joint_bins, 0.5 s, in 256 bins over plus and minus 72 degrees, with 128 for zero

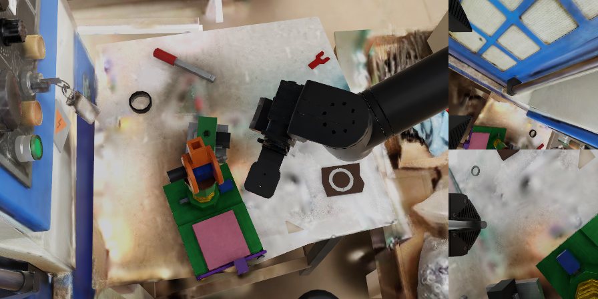R joints -95 -71 122 -132 22 47 74, 400 -336 72, 19 -28 -94, 91 40 6, 10. L joints 136 39 -172 -118 -164 69 48, 265 234 528, 54 -9 -84, -16 -99 0, 108. Camera 169 35 1039, 26 -26 -93, -71 -71 0

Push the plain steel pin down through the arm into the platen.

121 119 109 141 83 104 121 0 128 128 128 128 128 128 128 255
